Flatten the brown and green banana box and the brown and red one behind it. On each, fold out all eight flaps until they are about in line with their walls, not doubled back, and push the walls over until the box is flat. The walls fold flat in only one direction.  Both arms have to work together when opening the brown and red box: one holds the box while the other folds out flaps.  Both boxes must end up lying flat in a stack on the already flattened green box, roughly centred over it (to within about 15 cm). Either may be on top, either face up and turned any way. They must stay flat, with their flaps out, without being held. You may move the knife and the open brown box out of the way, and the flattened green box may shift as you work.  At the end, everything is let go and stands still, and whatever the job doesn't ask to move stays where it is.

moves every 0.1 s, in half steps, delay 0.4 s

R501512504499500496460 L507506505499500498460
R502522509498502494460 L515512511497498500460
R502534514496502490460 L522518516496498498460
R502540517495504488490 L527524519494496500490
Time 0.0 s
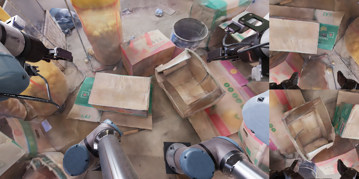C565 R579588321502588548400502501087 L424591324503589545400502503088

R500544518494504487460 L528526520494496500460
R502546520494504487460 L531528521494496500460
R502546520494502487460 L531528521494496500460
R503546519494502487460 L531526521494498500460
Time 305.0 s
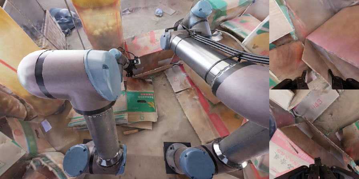C565 R555647397478593528447512416000 L499694379538589524528465589050

R521482460495514510500 L519502507501484502500
R521482460495514510500 L521504506501482502500
R521482460495514510500 L521504506501482502500
R523482459495516510500 L522504507503482503500
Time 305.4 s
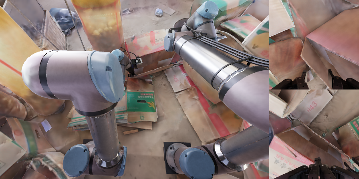C565 R558645392476593527441508420000 L501694379535590527521465591050

R521482457495516510500 L522504507503482503500
R523480456494516511500 L522504507503482503500
R523480456494516511500 L522504507501482502500
R521482460495516510500 L522504507501484502500
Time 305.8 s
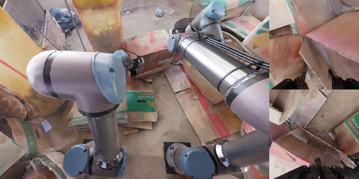C565 R560643387474593526436504423000 L504694380533590530515464592050

R521482460495516510500 L522504507500482503500
R521482460495516510500 L522504507500482503500
R521482457495516510500 L522504507500482503500
R521482457495516510500 L524506506501482502500
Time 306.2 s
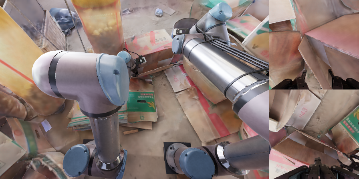C565 R563641382471592526431499427000 L506694381529590533508463593050

R523482456494516511500 L524506506503482503500
R523482456494516511500 L524506506503482503500
R521482460495514510500 L521506506503484503500
R521482460495514510500 L527506506501484504500
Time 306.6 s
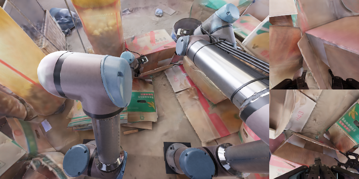C565 R565640378469592526427495432000 L509694382526590536502463593050

R521482460495516510500 L529506506500484506500
R521482457495516510500 L533508508498484507500
R521482457495516510500 L535508507498484507500
R523482456494516511500 L538510507498484510500
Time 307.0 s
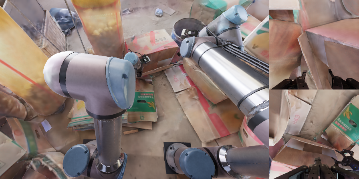C565 R568638373467591526423490437000 L511694383522590539495461592050

R523482456494516511500 L538510507498484510500
R521484460495516510500 L537510505498484510500
R521484460495516510500 L537510505498486510500
R521484460495516510500 L538510504498486510500
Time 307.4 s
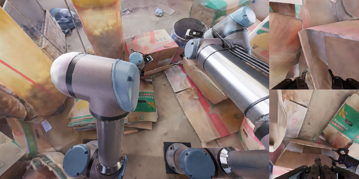C565 R571636368465590526419486442000 L515695385517590540490461592050

R521482457495516510500 L541510504498486510500
R521482457494516511500 L542512503498484510500
R523482456494516511500 L542512503498484510500
R523482456494516511500 L542512503496484511500
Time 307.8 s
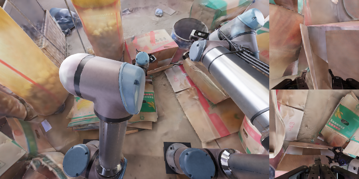C565 R573634364463589526417481448000 L520695386511591540486461591050

R521482460495514510500 L540512503498486510500
R521482460495514510500 L540512503496486511500
R520482459495514510500 L540512503498486510500
R521484457495516510500 L542512503496486511500
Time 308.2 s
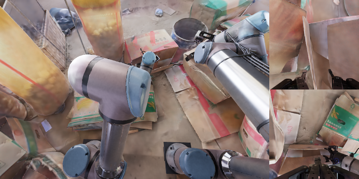C565 R576633359461588526414476454000 L524696386505591540482461590050

R521484457495516510500 L542514503496484511500
R521482457495516510500 L544514501496484511500
R521482457494516511500 L544514501496484511500
R521484460495516510500 L540512503498486510500
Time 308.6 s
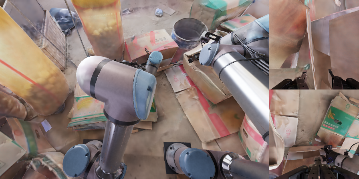C565 R579631354459587527413472460000 L529697387499592539478461590050

R521484460495516510500 L530510501499490508500
R521484460495516510500 L518508500500494506500
R521484457495516510500 L511508498
R521482457494516511500 L506506498
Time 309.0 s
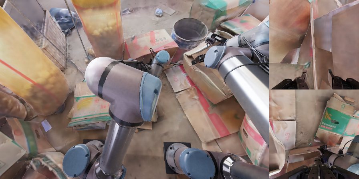C565 R581629349457586528412467467000 L534698388492592538474461588050

R521482457494516511500 L503506497
R523482456494516511500 L502506499
R520484459495514510500 L500506497
R520484459495514510500 L500504497
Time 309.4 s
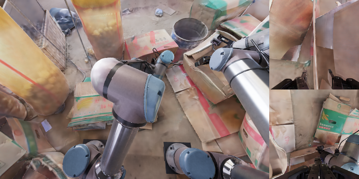C565 R584627345456585529411463473000 L537698388489592538472461588050

R520484459495514510500
R520484459495516510500
R521484457494516511500
R521484457494516511500
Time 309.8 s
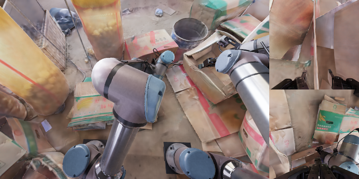C565 R587626340454584530411458480000 L537699388489592538472461588050

R521484460495516510500
R520484462495514510500
R516486470495512507500
R513488473495510507500
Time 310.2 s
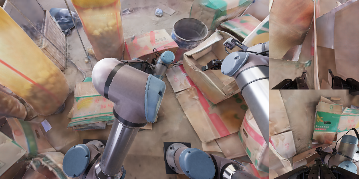C565 R589624335453582531412454487000 L537699387489592538473461588050

R512488474497510505500
R512490474497510505500
R512490474497508505500
R511490477497508505500
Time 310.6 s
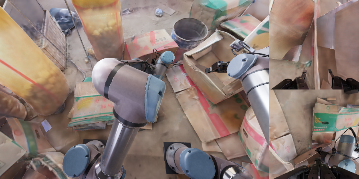C565 R591622331451581532413451492000 L537699387489592537473461588050

R510490478497508505500
R510492481498508504500
R508492482498506504500
R507492483498506504500
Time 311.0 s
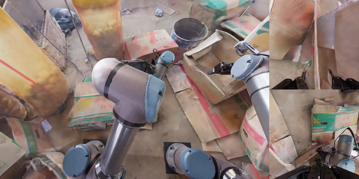C565 R593621328451581532414449496000 L537699387489592537473461588050

R505494485498506504500
R505494485498504504500
R505494488
R504494489498504501500
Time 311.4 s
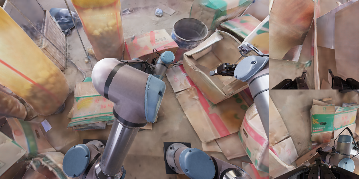C565 R594621326450580533415447499000 L537699387489592538473461588050

R504494489
R503494492498504501500
R503494492
R503496492
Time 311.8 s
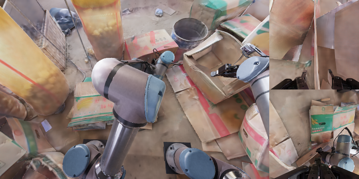C565 R595620325449580533416446501000 L537699387489592538473461588050

R503496492500504503500
R503494492
R503494492
R502496490
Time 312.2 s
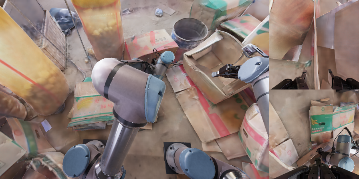C565 R595620324450580533416446503000 L537699387489592538473461588050

R502496490498502501500
R502496490
R502496493
R502496493
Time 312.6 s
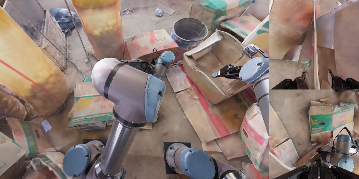C565 R596619323449579534417445504000 L537699387489592538473461588050

R502496496
R500494497
R499494498
R500494500
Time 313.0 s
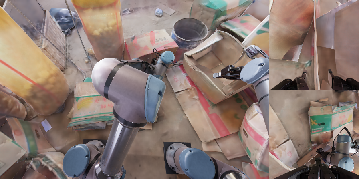C565 R596620322449579534417445505000 L537699387489592538473461588050

R500494500
hold
hold
hold
hold
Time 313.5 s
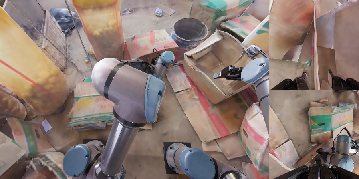C565 R596619322449579534417445505000 L537699387489592538473461588050

hold
hold
L504510505500498500495
L508520512500496500495
